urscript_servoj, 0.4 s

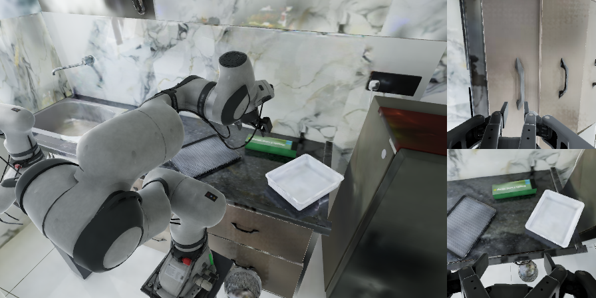R joints -1 -65 -10 -163 -6 127 -6, 349 -517 393, 48 1 -88, 0 -100 -1, 89. L joints 12 -88 -127 -127 -35 142 -10, 157 35 -45, 85 13 -51, -50 -6 -86, 29. Camera -370 -802 896, 70 39 -60, 48 -87 -1
servoj([-0.0180, -1.1267, -0.1671, -2.8527, -0.1001, 2.2248, -0.0995]) # right
rq_move(1) # right
servoj([0.2113, -1.5357, -2.2086, -2.2105, -0.6043, 2.4697, -0.1807]) # left
rq_move(171) # left

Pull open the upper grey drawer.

servoj([0.3076, -1.5899, -2.2482, -2.1442, -0.5806, 2.5300, -0.2257]) # left
rq_move(170) # left
